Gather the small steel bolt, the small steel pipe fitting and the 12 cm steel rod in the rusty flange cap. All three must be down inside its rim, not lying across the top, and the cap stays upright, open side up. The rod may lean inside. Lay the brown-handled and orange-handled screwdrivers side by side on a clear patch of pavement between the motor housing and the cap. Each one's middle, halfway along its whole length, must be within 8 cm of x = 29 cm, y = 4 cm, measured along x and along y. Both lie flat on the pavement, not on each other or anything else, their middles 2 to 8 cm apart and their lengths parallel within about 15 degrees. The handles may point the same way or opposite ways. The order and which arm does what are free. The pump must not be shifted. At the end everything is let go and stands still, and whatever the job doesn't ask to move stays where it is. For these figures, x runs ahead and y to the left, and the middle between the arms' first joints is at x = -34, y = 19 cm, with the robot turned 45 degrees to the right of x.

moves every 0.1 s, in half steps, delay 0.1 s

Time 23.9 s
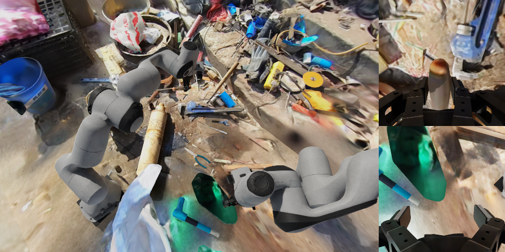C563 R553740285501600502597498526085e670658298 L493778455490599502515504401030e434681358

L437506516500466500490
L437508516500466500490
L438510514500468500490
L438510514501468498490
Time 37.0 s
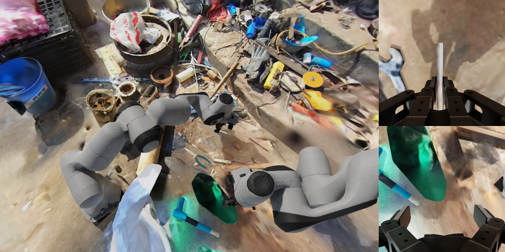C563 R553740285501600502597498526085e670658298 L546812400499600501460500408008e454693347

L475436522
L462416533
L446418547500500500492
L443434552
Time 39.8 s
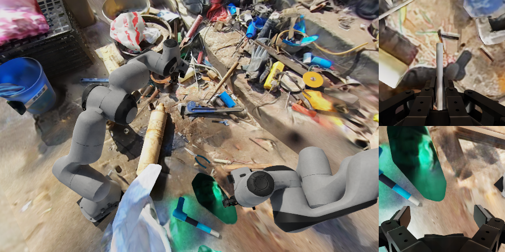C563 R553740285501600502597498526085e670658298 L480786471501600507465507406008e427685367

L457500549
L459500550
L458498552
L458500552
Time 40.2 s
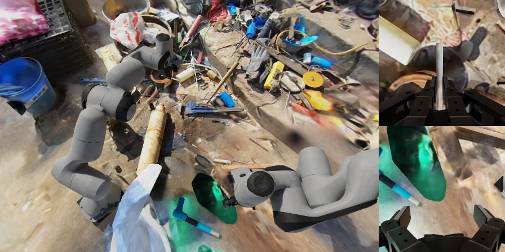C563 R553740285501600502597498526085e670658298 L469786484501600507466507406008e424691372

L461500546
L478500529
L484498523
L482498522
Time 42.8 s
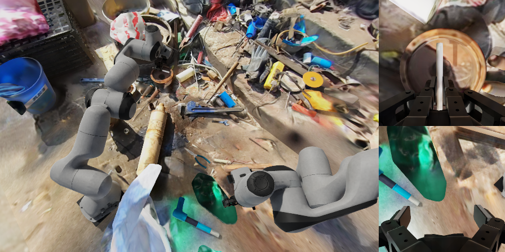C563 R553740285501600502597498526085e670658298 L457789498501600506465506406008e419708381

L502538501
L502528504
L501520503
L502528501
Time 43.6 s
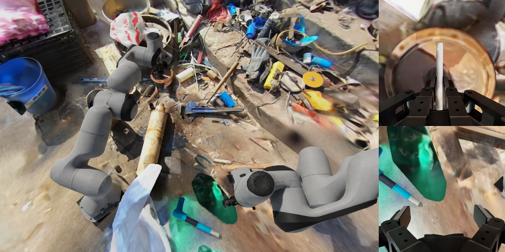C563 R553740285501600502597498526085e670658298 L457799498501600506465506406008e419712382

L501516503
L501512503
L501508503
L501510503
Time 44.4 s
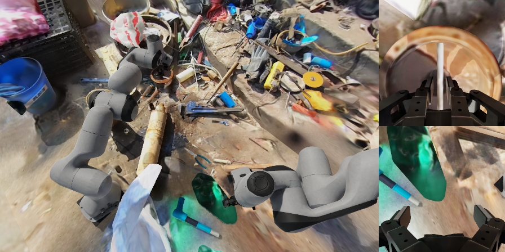C563 R553740285501600502597498526085e670658298 L457803498501600506466506406022e420714382

hold
hold
hold
hold
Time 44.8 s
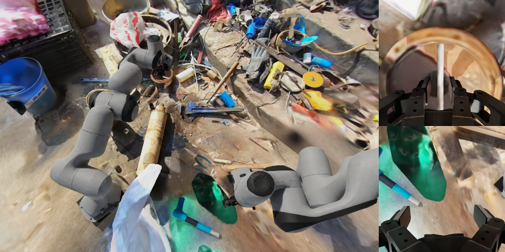C563 R553740285501600502597498526085e670658298 L457803498501600507466507406026e420714382

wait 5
L498480499
L499460497
L495438488
L492436482
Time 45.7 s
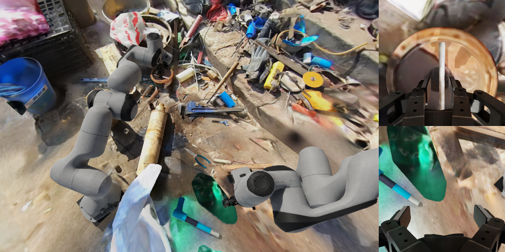C563 R553740285501600502597498526085e670658298 L457796498501600508466507406026e419707381

L486444469500506504500
L482452459500510507500
L479464446503512511530
L475470441503514514530
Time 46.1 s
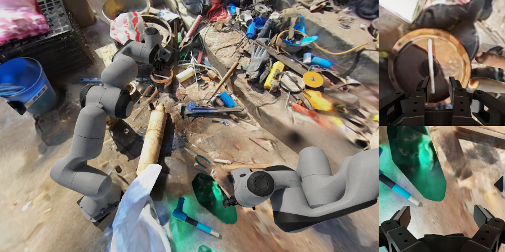C563 R553740285501600502597498526085e670658298 L453784490497600508460506409030e419692374

L473474440503514514526
L473484440505516512517
L470496438506518513508
L471504436505516515500
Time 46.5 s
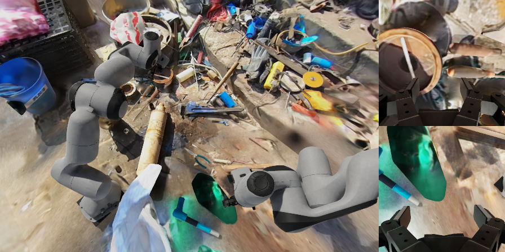C563 R553740285501600502597498526085e670658298 L447781477488599512449504414056e418677364

L473506435505516515500
L474504438506518513500
L472508437507518511500
L472510437509516512500
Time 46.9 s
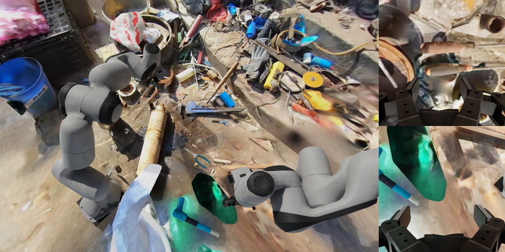C563 R553740285501600502597498526085e670658298 L442782464480596518437501422056e417667355

L472508437509514512500
L474510438507514511500
L471508439507512509500
L473508440507510509500
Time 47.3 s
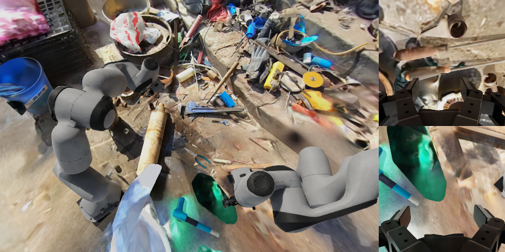C563 R553740285501600502597498526085e670658298 L437784452475594524430500428056e414661347

L477508437505510508500
L477508437504504505500
L473508440
L473508440
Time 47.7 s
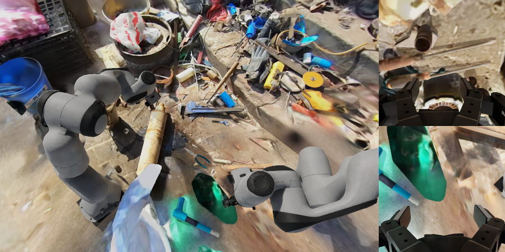C563 R553740285501600502597498526085e670658298 L432786438472592528427499432056e411656339

L476508439
L474508438
L474506438
L474506438
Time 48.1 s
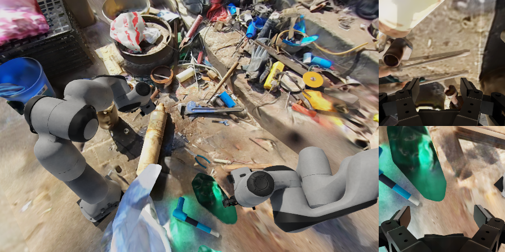C563 R553740285501600502597498526085e670658298 L426788425472592528427499432056e405652332

L476506439
L475508441
L475508441
L474508442
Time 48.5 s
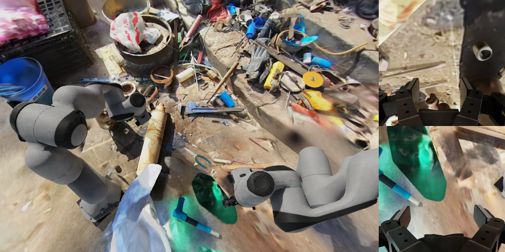C563 R553740285501600502597498526085e670658298 L420790410472592528427499432056e398650324

L476506446
L477504456
L483504466
L486504473
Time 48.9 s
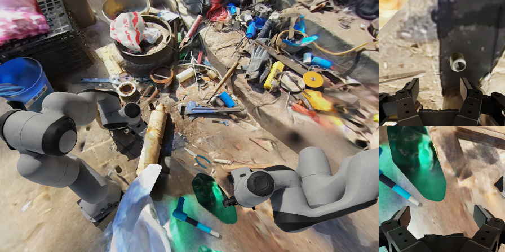C563 R553740285501600502597498526085e670658298 L416792399472592528427499432056e394648319

L489504479
L490502485
L492502490
L492502493
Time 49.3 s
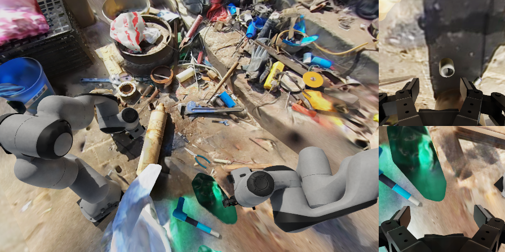C563 R553740285501600502597498526085e670658298 L415793395472592528427499432056e392648316

L492502493
L494502494
L493504496
L492506498
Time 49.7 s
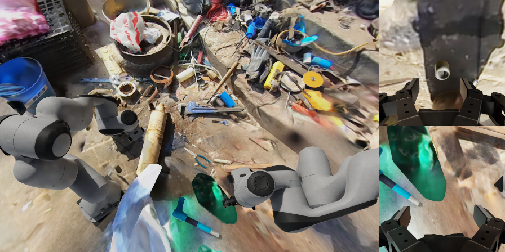C563 R553740285501600502597498526085e670658298 L414794393472592528427499432056e391648316

L494504499
L496502502
L499500506
L499500506
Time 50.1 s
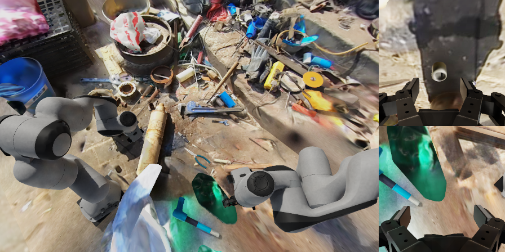C563 R553740285501600502597498526085e670658298 L413795392472592529427499432056e391648316

L499500506
L499498506
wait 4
L493520508498502499500
L486540515
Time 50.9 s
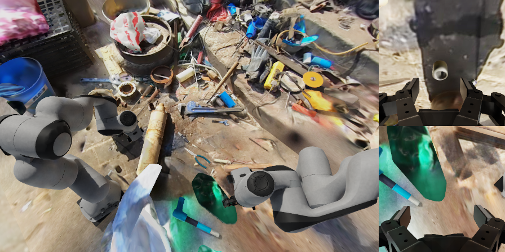C563 R553740285501600502597498526085e670658298 L412795393472592529427499432056e392648317

L484548519
L491536515
L496524511
L494518506
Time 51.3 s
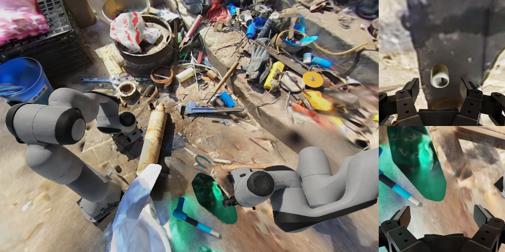C563 R553740285501600502597498526085e670658298 L409804396472592528426499432056e398650328

L496516507
L499514506
L497514505
L498510503
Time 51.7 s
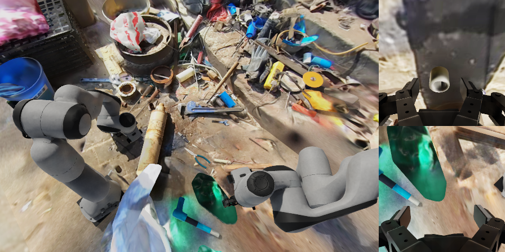C563 R553740285501600502597498526085e670658298 L408807397472592528426499432056e400652333

L498506503
L498508503
L498510503
L500510504
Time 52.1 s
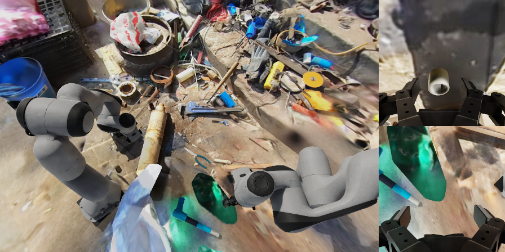C563 R553740285501600502597498526085e670658298 L408809397472592528426499432056e402653335

L501504503501500498460
L502502501501500498460
L502500501500500500460
L502500501500500500460
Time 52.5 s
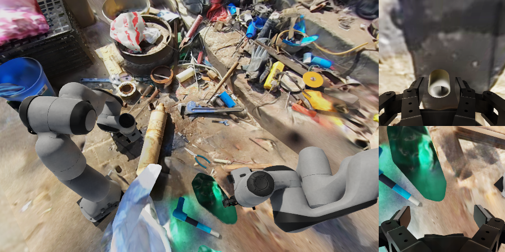C563 R553740285501600502597498526085e670658298 L408809397473592528426499432037e402654337

L502500501500500500467
L500500500500500500472
L502500501500500500472
L505486508500500500472
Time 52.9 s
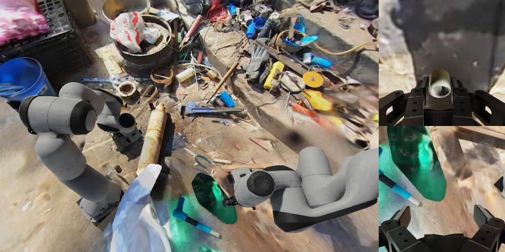C563 R553740285501600502597498526085e670658298 L408809397473592528426499432028e402653336

L508472514
L518442536
L525422548
L538424562
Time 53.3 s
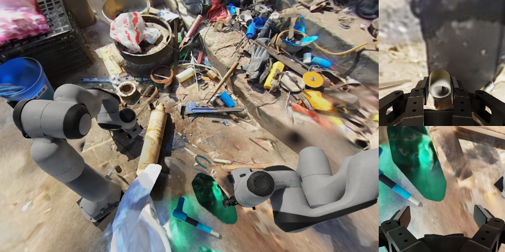C563 R553740285501600502597498526085e670658298 L411801403473592529426500432028e400652332

L545440566
L543466565497506501490
L535480563497512501490
L525486556498512499490
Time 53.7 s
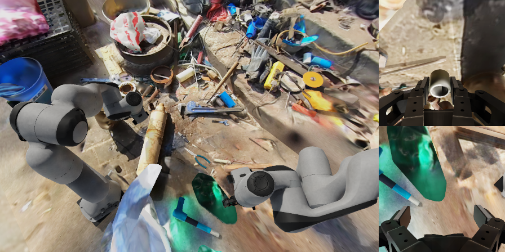C563 R553740285501600502597498526085e670658298 L420790417474592529424499435028e400651328

L527488560500514500490
L530488562500516500490
L530492562498516499490
L528492563498518499490
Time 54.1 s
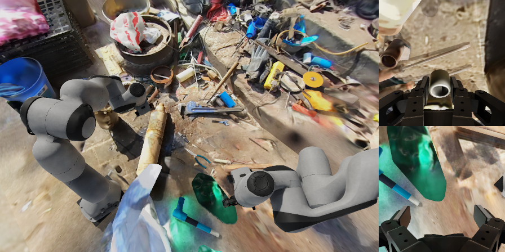C563 R553740285501600502597498526085e670658298 L427788431478592532417499445028e405653335

L525492564500518500490
L527494565500518500490
L527496565498520499490
L528496566498520499490
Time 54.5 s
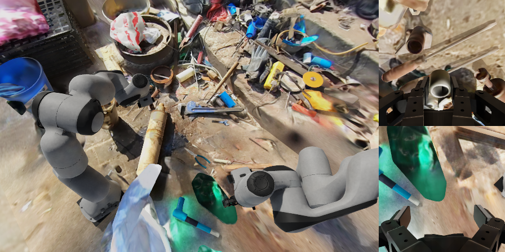C563 R553740285501600502597498526085e670658298 L433786445483592534409499458028e409657342

L527494565498520499490
L528494563500520500490
L527494565498520499490
L527496565498520499490
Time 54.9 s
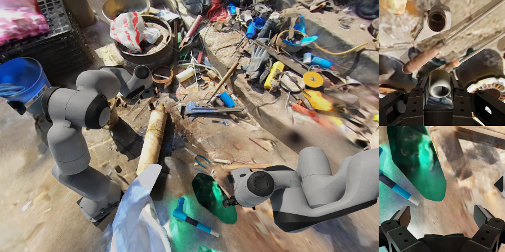C563 R553740285501600502597498526085e670658298 L438785456487592536405499470028e411661348

L527496567498520499490
L528496566500520500490
L527496565498520499490
L525496564498520499490
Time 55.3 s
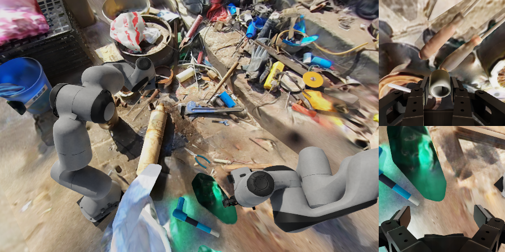C563 R553740285501600502597498526085e670658298 L445785471494593537401499487028e411668358

L526496566498518499490
L528496563500518500490
L529498564498518499490
L527496565498516499490
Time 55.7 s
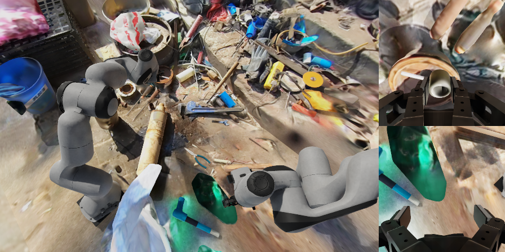C563 R553740285501600502597498526085e670658298 L450785483499593537400499499028e411675365

L525498564497514501490
L524498554499512502490
L519498539500510500490
L511498532500508500490
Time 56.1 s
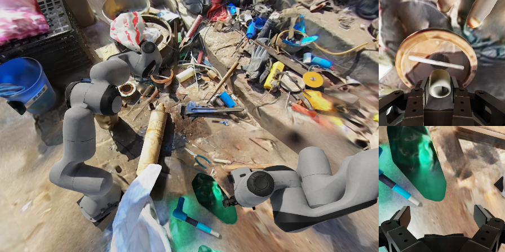C563 R553740285501600502597498526085e670658298 L456785495503593537401499510028e412684372

L507498527498506499490
L510500527
L508498518500504500490
L503498514
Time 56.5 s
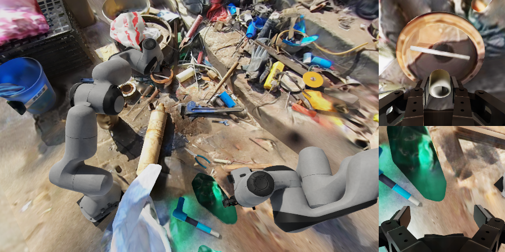C563 R553740285501600502597498526085e670658298 L458786500504593536401499514028e412689375

L505498512
L503498514500504500490
L505502515
L503504514
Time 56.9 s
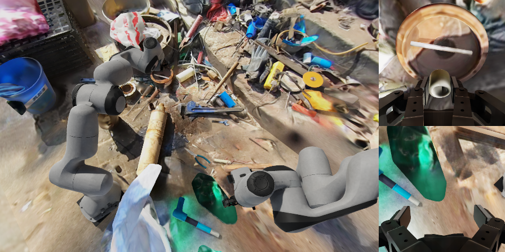C563 R553740285501600502597498526085e670658298 L459786502505593537401499515028e412692377

L503504511
L501498505
L499496502
L497494501
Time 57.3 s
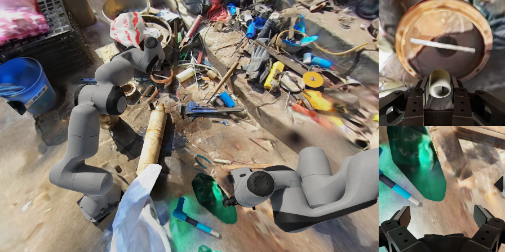C563 R553740285501600502597498526085e670658298 L459787504505593537401499515028e413694378

L498496499
L498496499
L498496499
L498496499
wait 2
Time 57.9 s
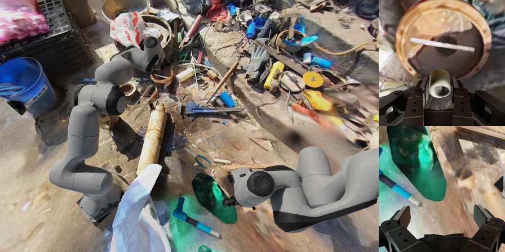C563 R553740285501600502597498526085e670658298 L459787504505593536401499516028e413694378

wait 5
L499522502
L497544501
L499538502
L502528504
L501518503
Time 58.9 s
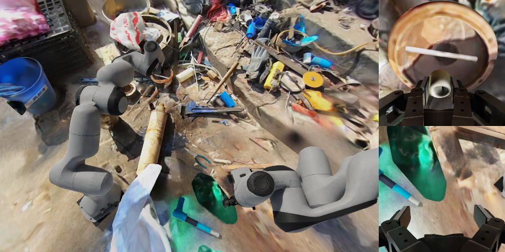C563 R553740285501600502597498526085e670658298 L459793504506593536401500516028e413697379

L501528503
L500524504
L501516505
L501512503
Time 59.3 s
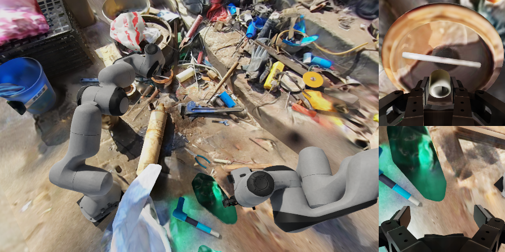C563 R553740285501600502597498526085e670658298 L459798503506593536401500516028e413699380

L501516503
L501510503
L501506505
L502508504
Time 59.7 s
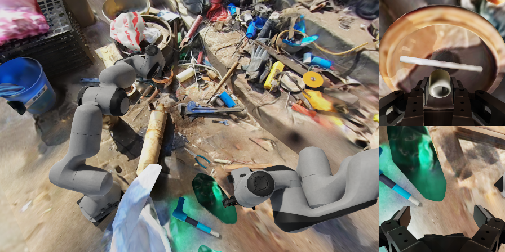C563 R553740285501600502597498526085e670658298 L459800503506593536401500516028e414700380

L501512503
L501512503
L500506504502500501514
L501502503500500500513
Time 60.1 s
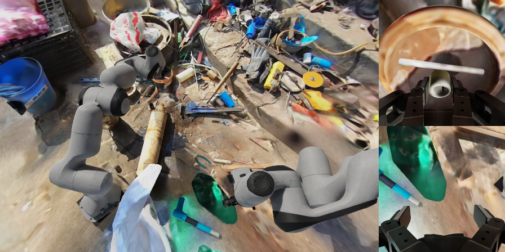C563 R553740285501600502597498526085e670658298 L459802503505593536401500516028e414701381

L501502503500500500513
L501502503500500500506
hold
hold
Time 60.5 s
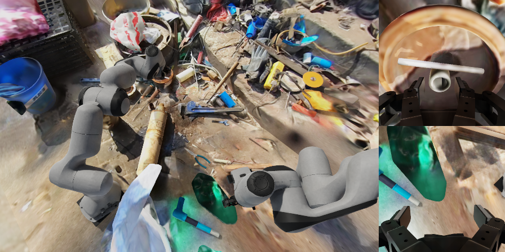C563 R553740285501600502597498526085e670658298 L459802504505593536401500516041e414702381

hold
hold
hold
L500480500
L500460500
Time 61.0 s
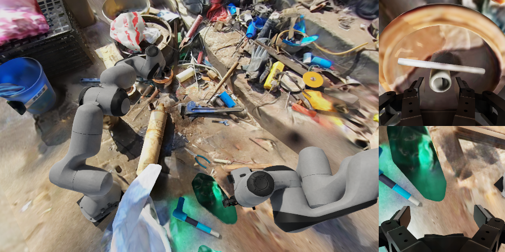C563 R553740285501600502597498526085e670658298 L459802504506593536401500516041e413700380

L498438492
L496434484
L490428462500500500495
L486422445500500500495
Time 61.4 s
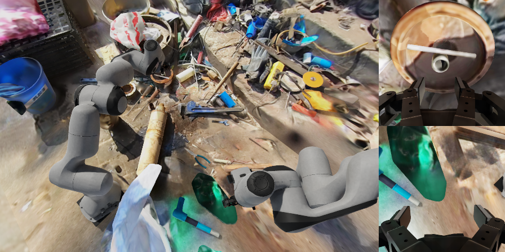C563 R553740285501600502597498526085e670658298 L459789502505593536401499516040e412693377

L485424424
L485434416
L487456420
L491468429
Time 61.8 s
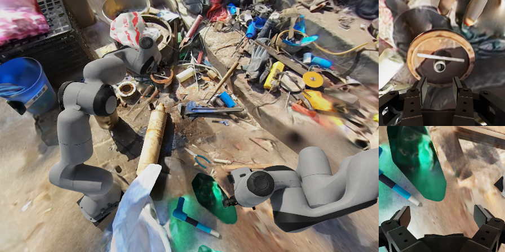C563 R553740285501600502597498526085e670658298 L455773486505593536401499516036e409674364

L493474438
L493480433
L492484428
L494488429
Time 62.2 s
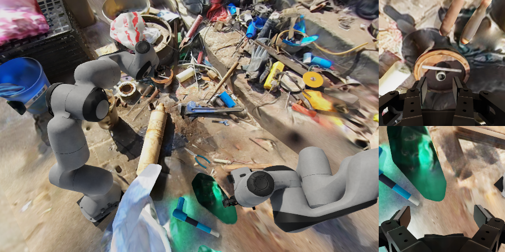C563 R553740285501600502597498526085e670658298 L454768473505593536401499517036e407664354

L492494430
L491498429
L490504427
L486508429
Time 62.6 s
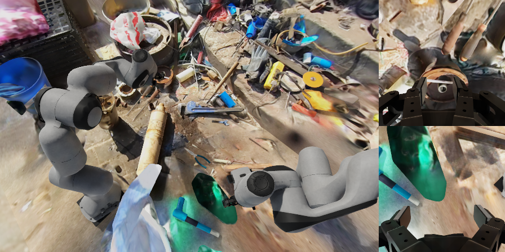C563 R553740285501600502597498526085e670658298 L453767460505593536401499517036e405658345

L484512430
L483516431
L479518434503494499500
L475520436504492500500
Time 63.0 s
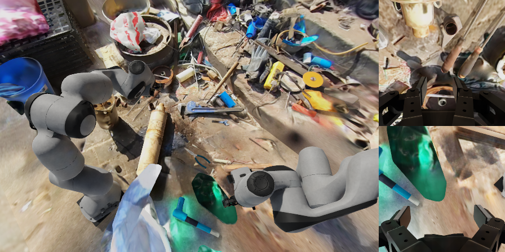C563 R553740285501600502597498526085e670658298 L450771444505593536401499515036e403653335

L474522438505492503500
L470524440505492503500
L468524444506492501500
L465526445506492501500
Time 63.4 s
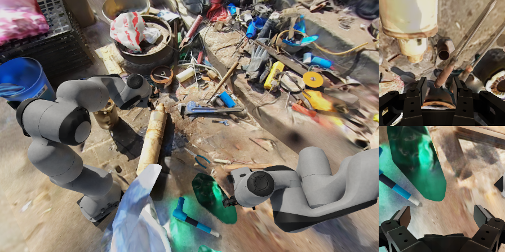C563 R553740285501600502597498526085e670658298 L445775433501592539401496510036e402651329

L462526443506490501500
L460524446506490501500
L460524450506490501500
L455526450503490502500
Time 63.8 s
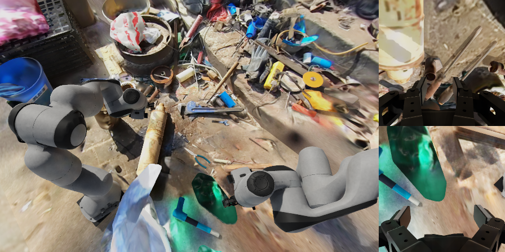C563 R553740285501600502597498526085e670658298 L437781422496591542400494504036e399650325

L454522452505490503500
L453522454506490501500
L450522454506490501500
L449522456505490503500
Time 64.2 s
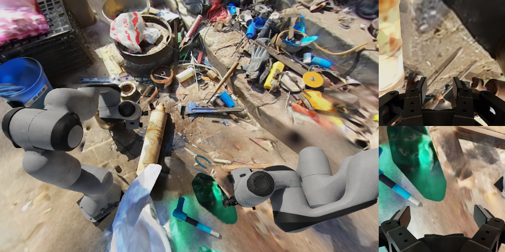C563 R553740285501600502597498526085e670658298 L427786413491589545400492496036e397649322

L448520455505490503500
L448518455505490503500
L447520457503490502500
L445518460503490502500
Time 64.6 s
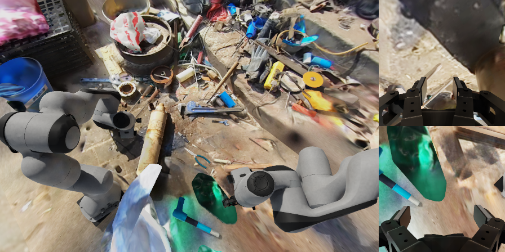C563 R553740285501600502597498526085e670658298 L416791404485587547401489489036e395648319

L445516460503490502500
L443516459505490503500
L445516460503492502500
L449516465503494502500
